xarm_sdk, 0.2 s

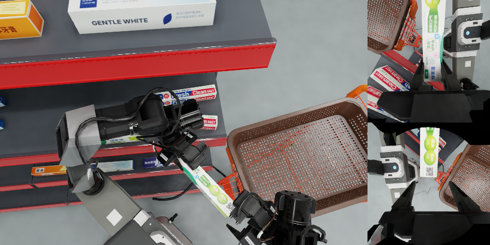R 240 -104 85, 3 50 -87, 100 -8 -1, 84. L 249 97 70, -4 -50 -87, -100 9 0, 34. Camera 121 -5 749, 30 26 -92, 66 -75 0
right.set_servo_cartesian([240.0, -104.1, 85.0, -179.4, -29.8, 85.4])
right.set_gripper_position(676)
left.set_servo_cartesian([249.2, 96.7, 69.9, -179.8, -30.0, -95.3])
left.set_gripper_position(273)

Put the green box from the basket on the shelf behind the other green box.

right.set_servo_cartesian([240.9, -112.6, 97.4, -179.7, -30.3, 85.0])
right.set_gripper_position(764)
left.set_servo_cartesian([247.1, 117.7, 78.8, -179.6, -30.2, -94.8])
left.set_gripper_position(183)
